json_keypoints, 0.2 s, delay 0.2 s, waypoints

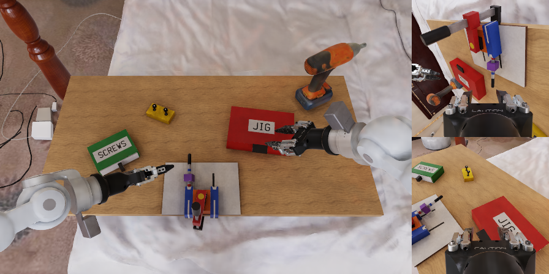R 566 -159 276, 41 58 -71, 82 -57 0, 50. L 468 122 256, 53 -69 -49, 16 65 -74, 50. Camera 147 -7 987, 50 3 -87, 6 -100 -1
{"right": {"points": [517.4, -228.0, 361.0, 537.6, -138.7, 276.0, 594.7, -178.7, 276.1]}, "left": {"points": [404.2, 205.0, 315.3, 473.7, 145.3, 230.3, 462.7, 99.6, 282.3]}}

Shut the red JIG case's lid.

{"done": true}
